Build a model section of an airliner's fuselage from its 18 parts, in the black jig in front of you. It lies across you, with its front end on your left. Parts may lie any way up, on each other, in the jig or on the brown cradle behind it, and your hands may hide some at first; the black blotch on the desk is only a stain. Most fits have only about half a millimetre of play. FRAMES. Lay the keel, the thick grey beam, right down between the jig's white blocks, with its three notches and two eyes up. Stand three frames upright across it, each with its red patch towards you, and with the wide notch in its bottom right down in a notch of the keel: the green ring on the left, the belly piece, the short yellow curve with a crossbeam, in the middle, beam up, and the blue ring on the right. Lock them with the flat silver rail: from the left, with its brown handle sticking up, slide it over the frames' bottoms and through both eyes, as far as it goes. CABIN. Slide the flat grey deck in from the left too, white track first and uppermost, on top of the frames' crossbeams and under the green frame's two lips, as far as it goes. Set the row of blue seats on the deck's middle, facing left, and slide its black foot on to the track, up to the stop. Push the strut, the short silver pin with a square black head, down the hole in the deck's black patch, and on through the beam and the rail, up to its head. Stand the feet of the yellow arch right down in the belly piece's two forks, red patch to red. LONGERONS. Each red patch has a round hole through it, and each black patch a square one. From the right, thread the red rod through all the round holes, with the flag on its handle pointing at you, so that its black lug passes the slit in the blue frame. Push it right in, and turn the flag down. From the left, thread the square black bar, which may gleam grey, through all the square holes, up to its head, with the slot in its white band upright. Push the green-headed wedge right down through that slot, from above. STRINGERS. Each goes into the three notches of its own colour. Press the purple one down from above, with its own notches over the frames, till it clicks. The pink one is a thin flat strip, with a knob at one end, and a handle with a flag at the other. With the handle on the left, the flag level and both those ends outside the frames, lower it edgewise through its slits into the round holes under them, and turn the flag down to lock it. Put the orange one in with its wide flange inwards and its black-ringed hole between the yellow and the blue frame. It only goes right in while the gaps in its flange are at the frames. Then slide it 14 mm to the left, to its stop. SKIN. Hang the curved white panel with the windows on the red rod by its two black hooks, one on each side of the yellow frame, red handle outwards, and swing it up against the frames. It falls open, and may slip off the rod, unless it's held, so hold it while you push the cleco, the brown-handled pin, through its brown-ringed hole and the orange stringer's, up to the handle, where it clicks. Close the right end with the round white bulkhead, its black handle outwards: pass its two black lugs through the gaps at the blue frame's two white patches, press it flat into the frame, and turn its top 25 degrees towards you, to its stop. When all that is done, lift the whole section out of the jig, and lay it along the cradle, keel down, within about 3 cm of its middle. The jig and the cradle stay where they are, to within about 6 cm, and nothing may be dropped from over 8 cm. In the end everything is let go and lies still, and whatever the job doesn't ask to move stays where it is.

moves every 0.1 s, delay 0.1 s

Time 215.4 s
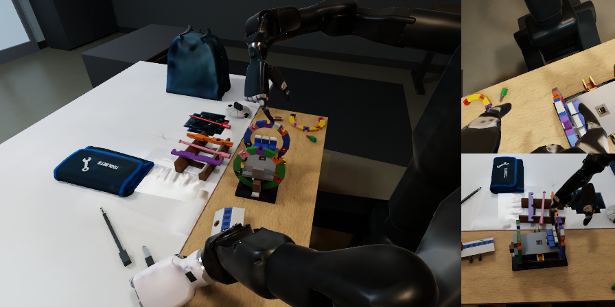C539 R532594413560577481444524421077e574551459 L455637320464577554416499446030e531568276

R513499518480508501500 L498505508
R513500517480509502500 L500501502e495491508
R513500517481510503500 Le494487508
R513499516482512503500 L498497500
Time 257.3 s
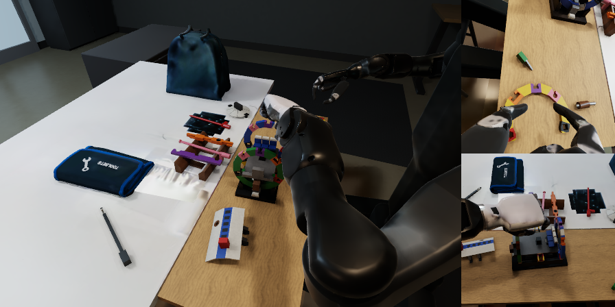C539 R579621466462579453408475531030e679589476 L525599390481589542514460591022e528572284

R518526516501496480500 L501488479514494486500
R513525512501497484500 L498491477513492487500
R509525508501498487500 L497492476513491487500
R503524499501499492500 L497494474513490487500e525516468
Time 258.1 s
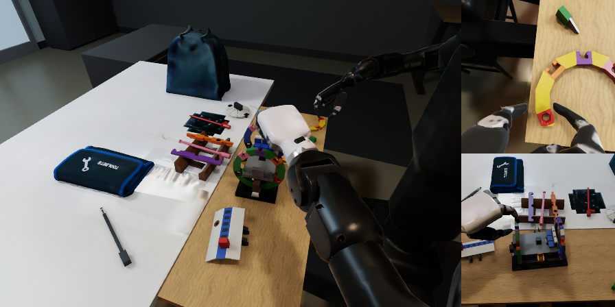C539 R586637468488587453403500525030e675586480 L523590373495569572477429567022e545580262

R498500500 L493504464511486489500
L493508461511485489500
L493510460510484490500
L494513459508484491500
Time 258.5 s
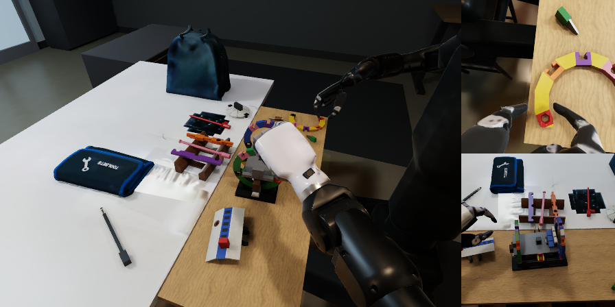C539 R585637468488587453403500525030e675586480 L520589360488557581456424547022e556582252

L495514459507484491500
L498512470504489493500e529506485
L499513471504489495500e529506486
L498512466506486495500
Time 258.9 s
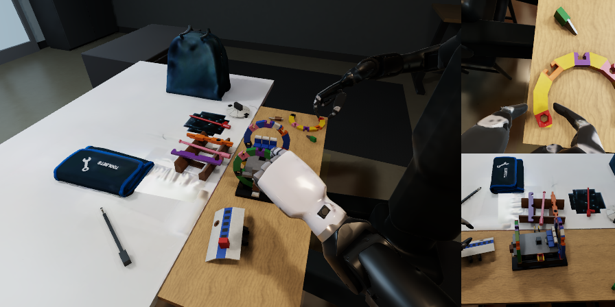C539 R585637468487587453403500525030e675586480 L518592347478551583444424532022e567583245

L499513469504488494500
L501516468502488494500
L499513465503486496500
L500514467503487496500e530502490
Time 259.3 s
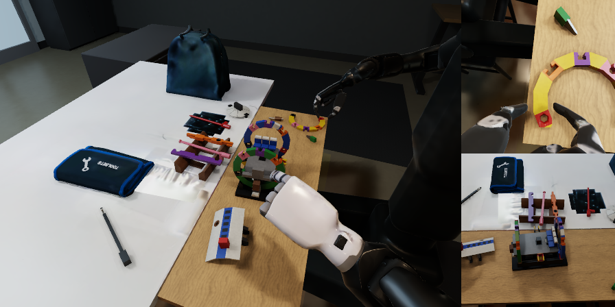C539 R585637469487587453403500525030e675586480 L517595337468547582436425518022e575584241

L502516466502487496500e531503490
L503516463502486496500
L504518463501486496500
L505517465500487496500
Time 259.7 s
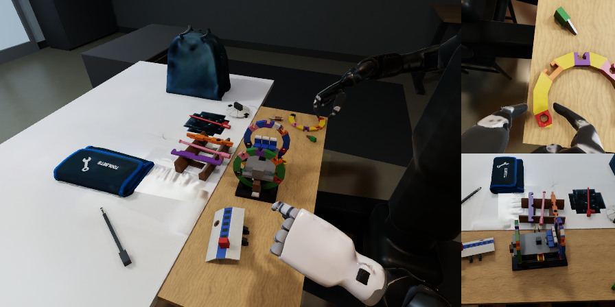C539 R585637469487587453403500525030e675586480 L518600322454546576431428502022e587584237

L505516468500488497500e532505496
L505514472500489497500e533509498
L505513476500490498500
L504510485500494498500
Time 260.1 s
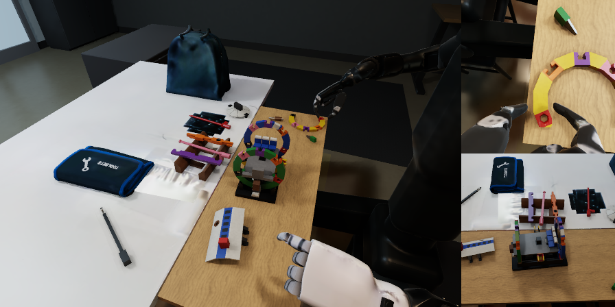C539 R585637469487587453403500525030e675586480 L519605312446547569429430492022e596585236

L503507488500496499500
L501505488500496500500e519509502
L501506488500495500500e521511503
L502506489500495499500
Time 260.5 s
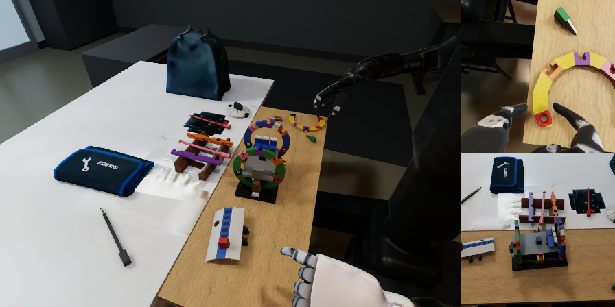C539 R585637469487587453403500525030e675586480 L520606308442547567430430489022e601586236

L502506490500496499500
L501504491500497500500e514507503
L501504491500497500500e516509504
L501505491500496499500
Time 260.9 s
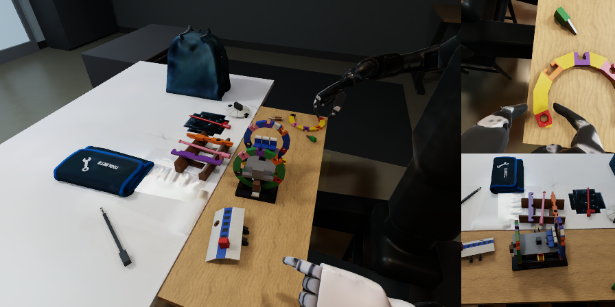C539 R585637469487587453403500525030e675586480 L520607306440548564430430487022e605588237

L501504494
L501502498
hold
hold
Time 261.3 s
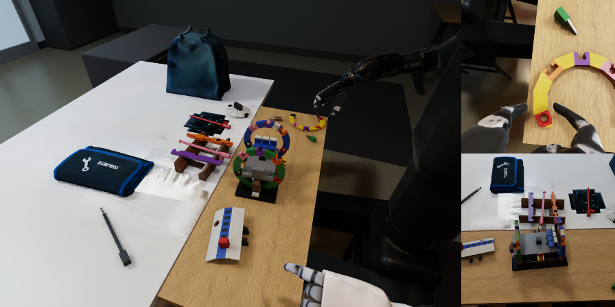C539 R585637469487587453403500525030e675586479 L521608304439548563429431485022e607590237

hold
R499501499
R499503498500499500500
R499505497
R499506497499498500500
R499506496
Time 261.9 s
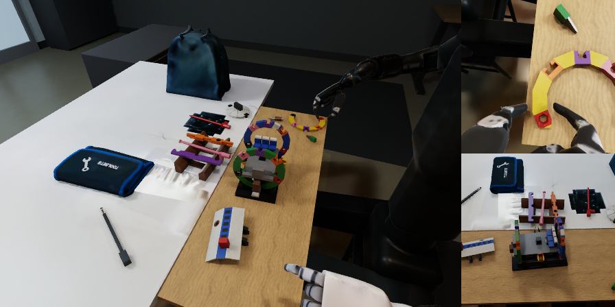C539 R585638468488587453403500525030e675587479 L521608304439548563430431485022e608590238

R499506497
R499505496
R499505496
R499505496
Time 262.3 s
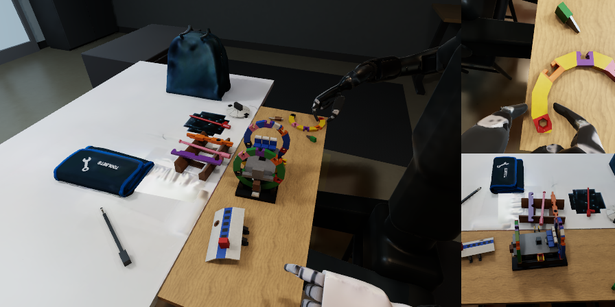C539 R584640468488587453403500524030e674589479 L521608304439548563430431485022e608590238

R499505496
R499503496
R499501497
hold
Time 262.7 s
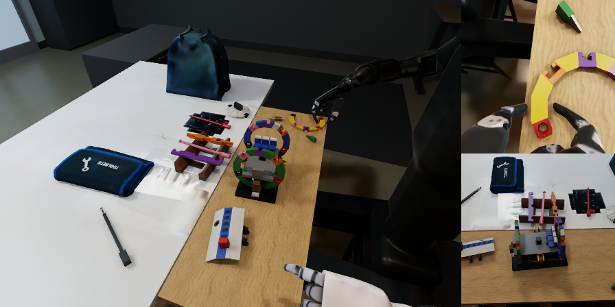C539 R584642467488587452403500524030e674590478 L521608304439548563430431485022e608590238

hold
hold
R500500499500499500467
R500500499500500500467
R500500499500500500486
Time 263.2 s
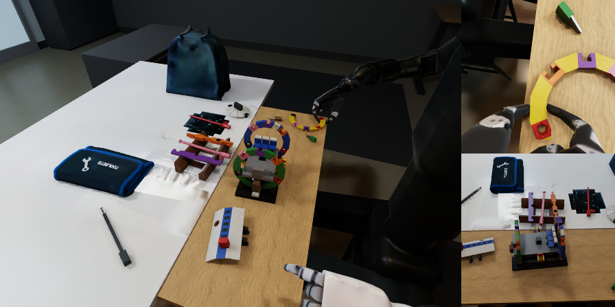C539 R584642467488587452403500524018e673590478 L521608304439548563430431485022e607590238

R500500500500500500486
R500500500500500500486
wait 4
R500487501 L499495511497503503505
R500474501 L499490522494505505505
R494466495498499501490 L498484532492508507500
R489465491496499501490 L498480536491509508500e489521511
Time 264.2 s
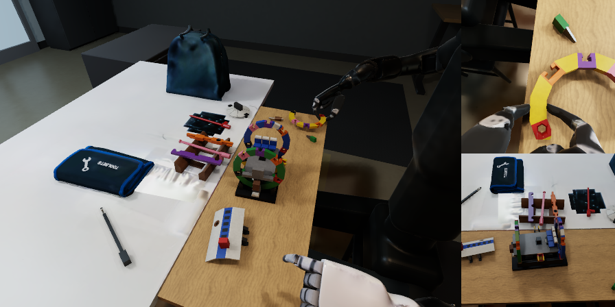C539 R583635465487586450403500524018e673588480 L521607310439551561432426494024e605592239

R489473490496499501490 L497481529493507507500e497525514
R483477487495499502490 L497480525496505507500
R478479482492499501490 L497482528494506507500
R473478477490499502490 L497479532494507508500e487528520
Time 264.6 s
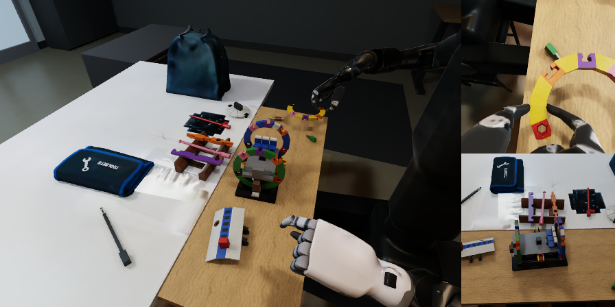C539 R578626461487582444403502524018e669587482 L520602322442555560439422512024e602599243

R480485484493499503490 L497484521498504506500e495525518
R481485484493499503490 L498483521498504506500
R479483480491499501490e478501506 L499484526494506506500
R474480476490498502490e473501507 L499479533493508507500e471516517
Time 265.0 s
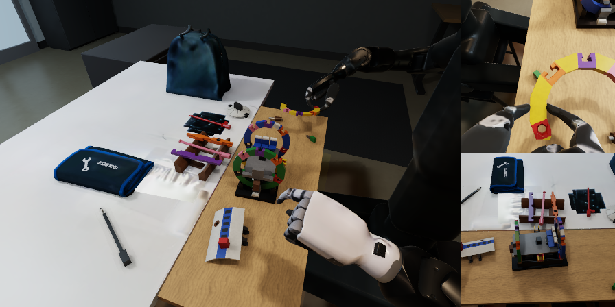C539 R570620454486574434403503524018e662590482 L519597330441555559445419521024e597607249

R481485485495498503490 L499483523496506506500e484518518
R480484486494499503490 L498482523497505506500
R478483481491500501490 L498483527494506507500
R473479476489499502490e472485511 L499478533493508508500e465513524
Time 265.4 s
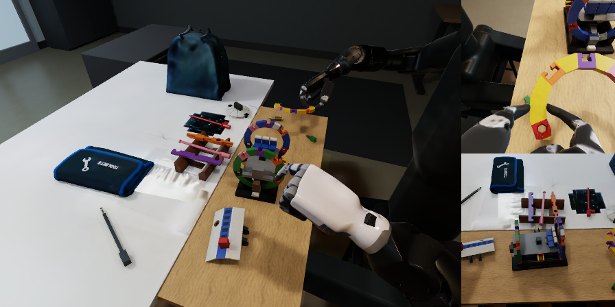C539 R562615446485565425403504523018e655590484 L519592339442557558453418533024e589611254

R483486487495499502490 L499483522496506506500e480516523
R482485490496499502490 L499481523497506506500
R478482485493500502490e476490506 L499483527494506507500
R474479479491499502490e471490506 L500478534492508509500e461507531
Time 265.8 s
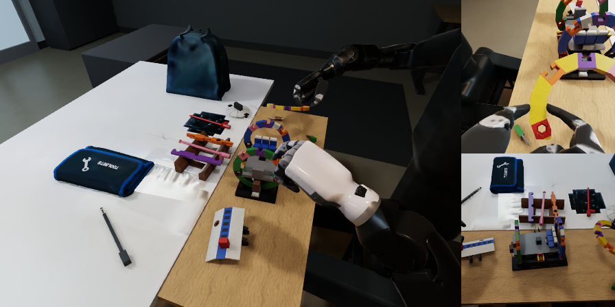C539 R556610441485558420403504522018e648587486 L518588347442559557460419543024e581614261

R483486487495499502490 L501482524496506506500e477512529
R481485487495499503490 L499480523497506506500
R478482482491499502490e475498500 L498481527494507507500
R474479476489499502490e469498499 L499478533492508509500e459497534
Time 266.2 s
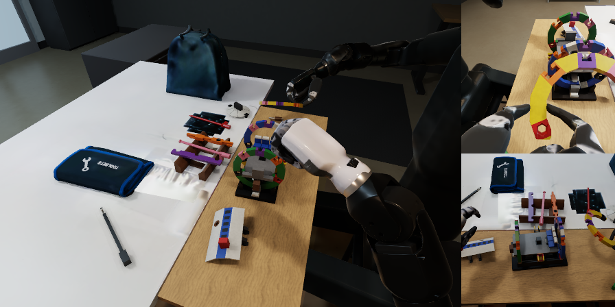C539 R548604434484547413402506521018e639586487 L518582358443560556471422555024e568616271

R482485485495499502490 L499483522495505507500e475502529
R481484484494499503490 L499482523497505506500
R478483481491500502490 L498483527494506506500
R474480476489499502490e470498495 L498480533491508508500
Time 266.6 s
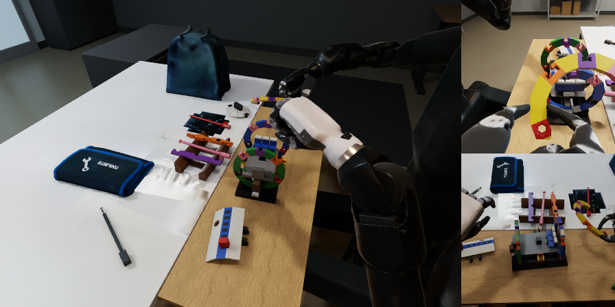C539 R540598427483537409402505521018e630586486 L518578367443561554480425563024e557614280

R483486483493499501490e479489501 L499483523495506507500
R482485485494499502490 L499482523495506507500
R478482482492499502490 L499484527492507507500
R474479477490499503490 L499480533491508508500e466475532
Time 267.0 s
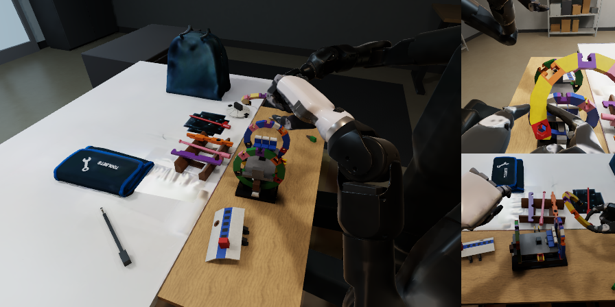C539 R533594421483527405402507519018e621585484 L517573376442562553491431572024e546608287

R483485482493499502490e479492497 L500483522495505506500e478484524
R485486485494500502490e481487499 L500484521496505505500
R485487487495500501490 L500488521495505505500
R484485488494500502490 L499487521495505505500
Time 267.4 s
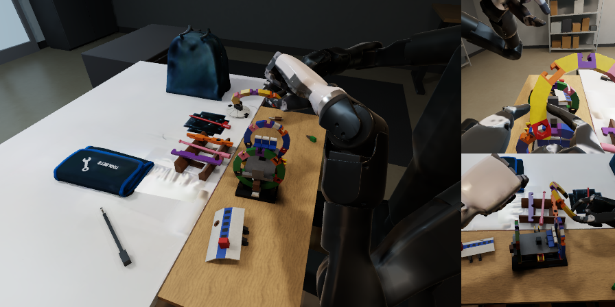C539 R528589415483518403402508518018e614585482 L517568383441562552500436577024e538602295

R487487487494499502490 L500488518495505504500
R491491491496499501490e487487500 L500492512497503503500
R492492494497500501490e489483503 L500493510498502503500
R493493495499500501490 L501495509497502502500
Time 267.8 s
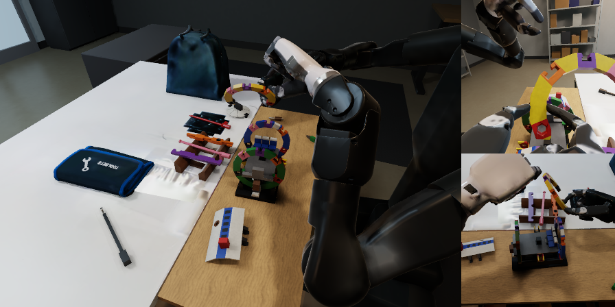C539 R523586409485510402402508516018e609584480 L517565389441562551506440580024e533596300

R492492498498500502490 L500496509497502502500
R493493497 L500495508498502502500
R494495496498500500490e492490500 L500496508498502502500
R496494494497500500490e492488501 L500496508498502502500e493486501
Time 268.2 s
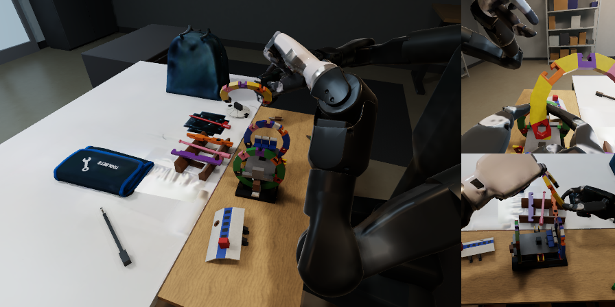C539 R521584409483508402402507517018e606581480 L517563392440562550509443581024e531593302

R495494495 L501497507498503501500e493486500
R496495498 L500497504
R498497500 L498498500
R499498501
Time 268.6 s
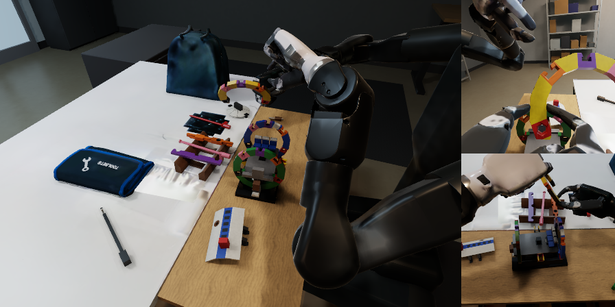C539 R520583408483507402402507517018e604579480 L517563394441563551511444582024e530590303

hold
hold
hold
hold
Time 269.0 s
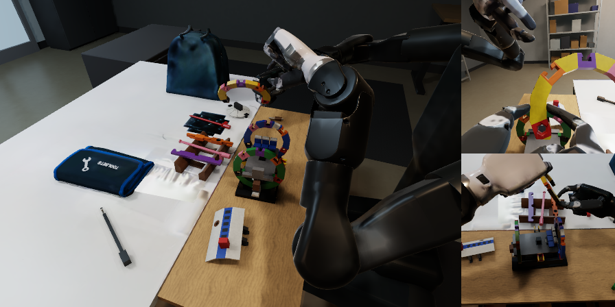C539 R520582408483507402402507517018e604579480 L517563394441563551511444582025e530591303

hold
L493508506
L487515511
L489516509
L492516509
L492512509e500499499
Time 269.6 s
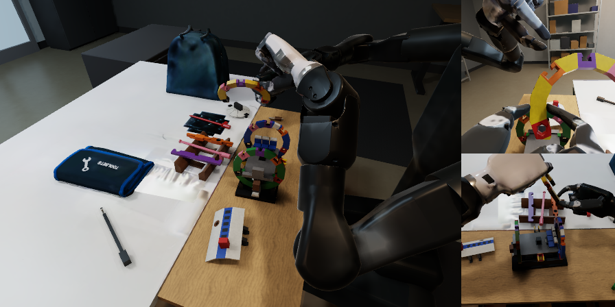C539 R520582408483507402402507517018e604579480 L513566397440562551512444582025e531592303

L491513509e499497498
L492511506
L492507504
L494505504
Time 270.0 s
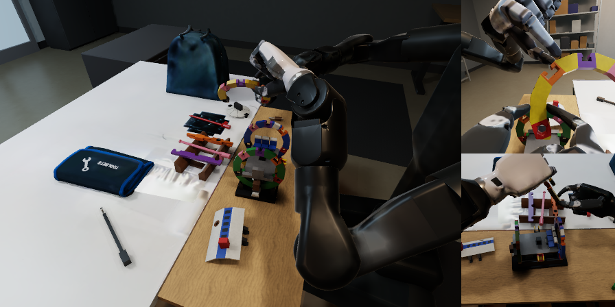C539 R520582408483507402402507517018e604579480 L510570400441563551512444582025e531592303

L495506504
L496506504e498496499
L496506505e498496499
L496506503
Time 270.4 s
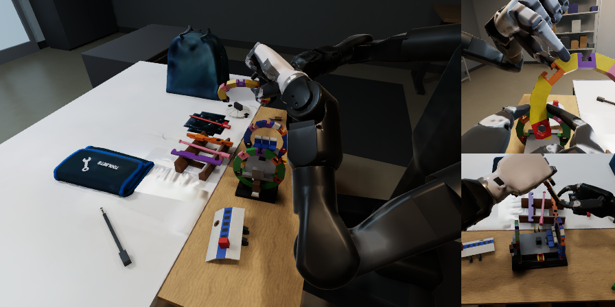C539 R520582408483507402402507517018e604579480 L509573402442563551512444582025e531592303

L496502501
hold
hold
hold
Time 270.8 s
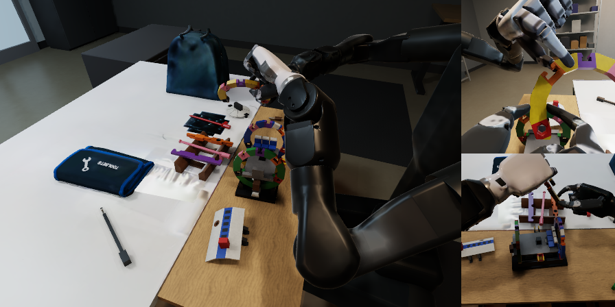C539 R520582408483507402402507517018e604579480 L508573402442563551512445582025e531592303

L500499500500499500473
L500500500500499500473
L500500500500500500494
L500500500500500500495
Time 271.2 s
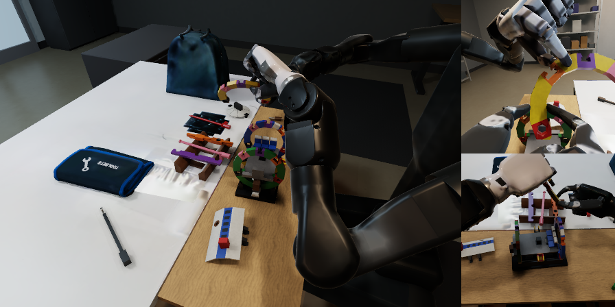C539 R520582407484507402402507517018e604579480 L508573402441563551512444582009e531592303

L500500500500500500495
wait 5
R500501501500500501526
R500500500500500501526
R500500500499500500518
R501502499500499499505
